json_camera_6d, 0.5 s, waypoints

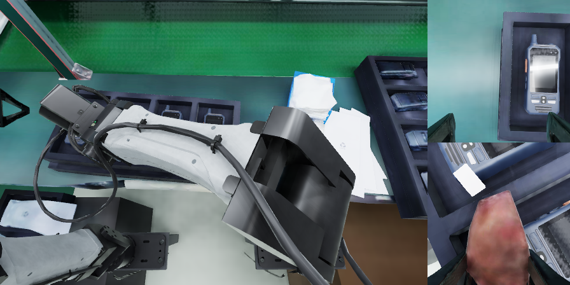R -253 5 488, -48 8 87, 54 -76 37, 42. L -424 -68 404, 2 -10 99, 100 4 -2, 71. Camera 546, 1 -40 -92
{"right": {"position": [-0.253, 0.005, 0.488], "rotation": [-0.693, -0.645, -0.322, 0.536, -0.759, 0.369], "gripper": 0.042}, "left": {"position": [-0.424, -0.068, 0.404], "rotation": [0.042, -0.994, -0.104, 0.999, 0.044, -0.016], "gripper": 0.071}}

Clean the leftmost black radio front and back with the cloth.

{"right": {"position": [-0.231, -0.048, 0.412], "rotation": [-0.618, -0.775, -0.136, 0.592, -0.572, 0.568], "gripper": 0.000}, "left": {"position": [-0.423, -0.067, 0.403], "rotation": [0.047, -0.993, -0.107, 0.999, 0.048, -0.009], "gripper": 0.072}}
